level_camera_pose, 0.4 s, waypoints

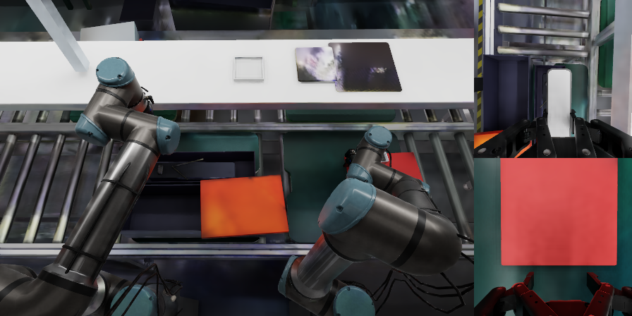R 416 1115 473, 0 100 0, 4 0 -100, 86. L -286 827 502, 0 100 8, -1 -8 100, 36. Camera 1153, -2 89 45, 100 2 0
R604779368500600500504500400086 L428707376500600508499492600036

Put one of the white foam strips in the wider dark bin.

L420746342500599513500487599000
